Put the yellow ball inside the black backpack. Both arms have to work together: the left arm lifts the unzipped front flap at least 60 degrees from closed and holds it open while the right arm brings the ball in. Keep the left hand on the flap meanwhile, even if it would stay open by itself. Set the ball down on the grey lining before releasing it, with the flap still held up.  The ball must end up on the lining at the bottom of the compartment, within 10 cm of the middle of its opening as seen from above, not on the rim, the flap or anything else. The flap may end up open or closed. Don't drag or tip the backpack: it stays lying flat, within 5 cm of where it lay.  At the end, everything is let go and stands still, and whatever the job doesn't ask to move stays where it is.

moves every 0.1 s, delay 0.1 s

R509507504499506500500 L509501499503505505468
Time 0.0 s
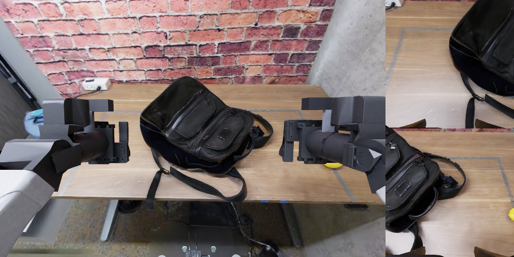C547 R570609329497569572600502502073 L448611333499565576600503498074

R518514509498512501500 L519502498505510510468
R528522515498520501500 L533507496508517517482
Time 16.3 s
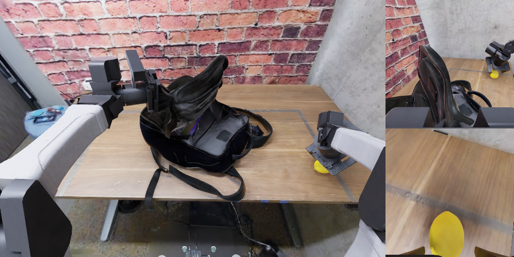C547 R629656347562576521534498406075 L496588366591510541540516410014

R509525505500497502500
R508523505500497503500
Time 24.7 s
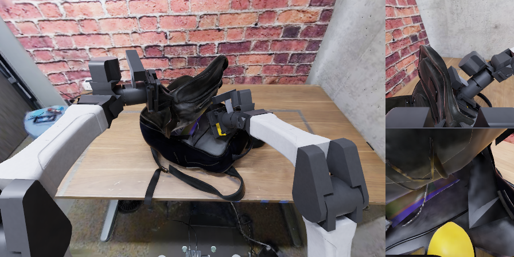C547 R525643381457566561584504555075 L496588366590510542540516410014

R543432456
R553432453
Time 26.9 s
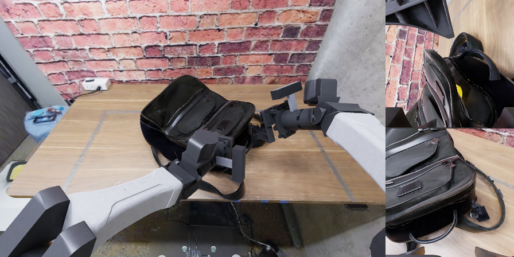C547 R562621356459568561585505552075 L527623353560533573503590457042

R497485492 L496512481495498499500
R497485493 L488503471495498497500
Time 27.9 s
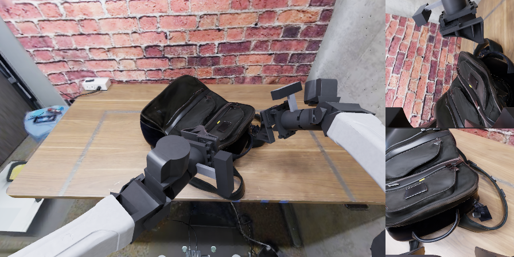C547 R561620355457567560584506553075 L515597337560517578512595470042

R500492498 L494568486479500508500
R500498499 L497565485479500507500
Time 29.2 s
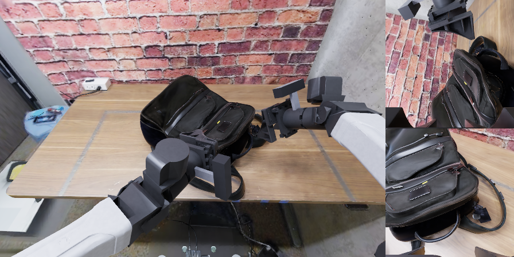C547 R561618355457566561584505554075 L514602336560522577509594467042

L499542487485500503500
L500528489488500501500
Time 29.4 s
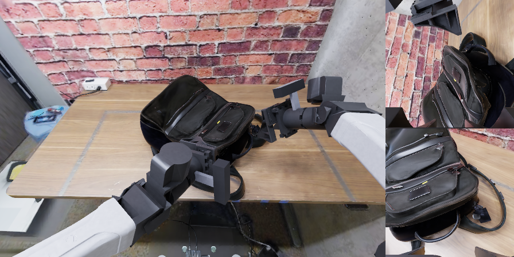C547 R561618354457566561584505554075 L513608335559528576506592462042

L501523490490500500500
L501522490490500500500
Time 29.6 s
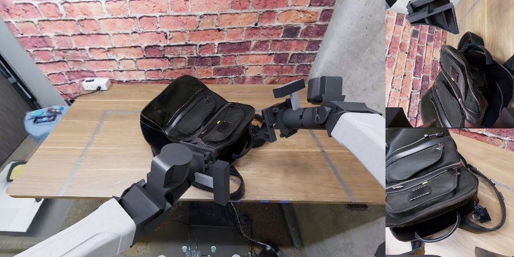C547 R561618354457566561584505554075 L513609335559529576505592461042

L501522490490500500500
L500522490490500500500
L501522490490500500500
L501522490490500500500
L501522490490500500500
L500522490490500500500
L501522490490500500500
L500520492491500500500
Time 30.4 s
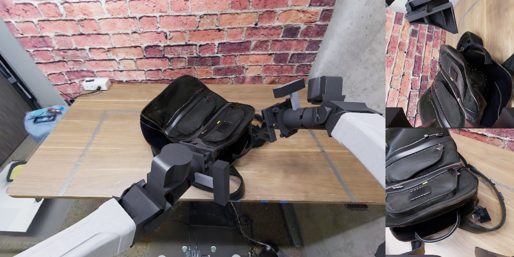C547 R560618354457566561584505554075 L513610335558530576506591460042

L500518492492500500500
L500518493492501500500
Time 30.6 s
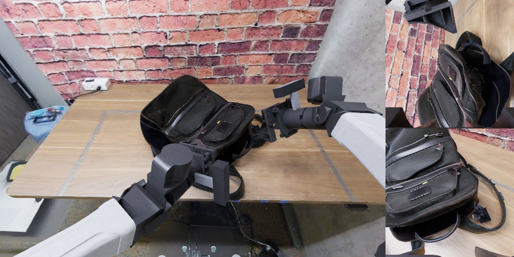C547 R560618354457566561584505554075 L513610335558530576506591459042

L501517492493501500500
L501517492493501500500
L501517492493501500500
L501516493493500500500
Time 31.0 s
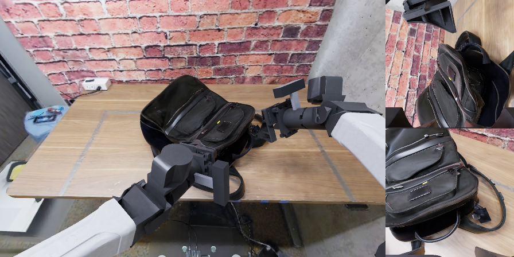C547 R560618354457566561584505554075 L513611335558530575506591459042

L501516493493501500500
L501516493493501500500
L501516493493501500500
L501516493493501500500
L501516492493501500500
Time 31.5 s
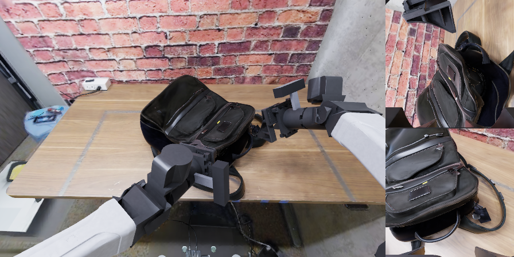C547 R560618354457566561584505554075 L512611335558531575506591459042

L501514493494501500500
L502513494494501500500
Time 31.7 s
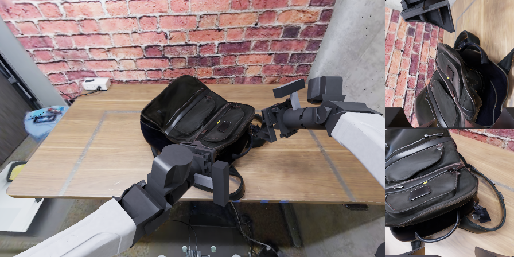C547 R560618354457566561584505554075 L512612334558532575506590458042

L502511494495501500500
L502511494495501500500
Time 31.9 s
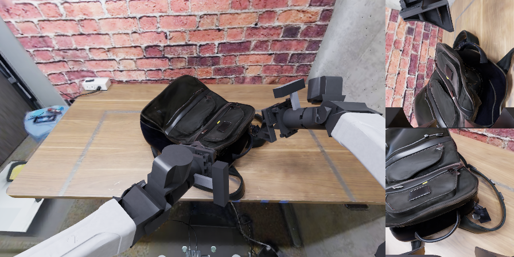C547 R560618354457566561584505554075 L512612334558532575506590457042

L502510495495501500500
L501510495495501500500
L501510495496501500500
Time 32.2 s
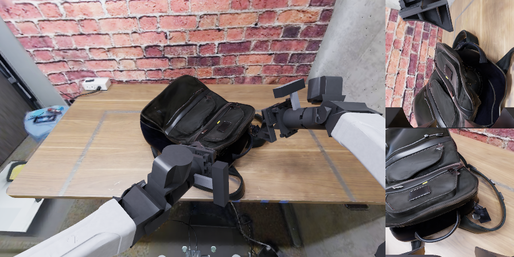C547 R560618354457566561584505554075 L512612334558532575506590457042

L502509495496501500500
L502509495496501500500
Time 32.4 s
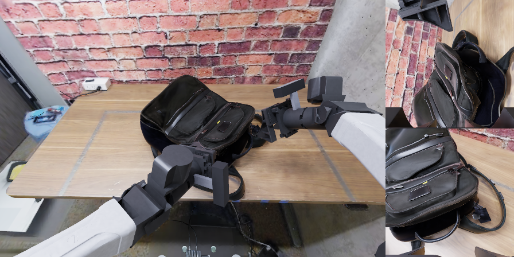C547 R560618354457566561584505554075 L512613334558533575506590457042

L502509495496501499500
L502509495496501500500
L502509495496501500500
L502509495496501500500
L501509495496501499500
L502509495496501500500
L501509496496501500500
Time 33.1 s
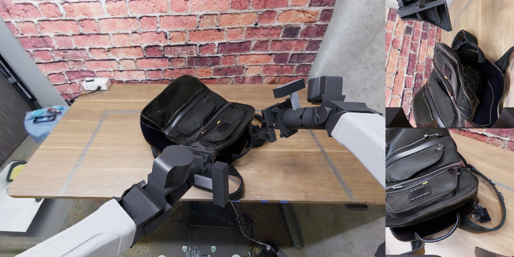C547 R560618354457566561584505554075 L512613334558533575506590456042

done
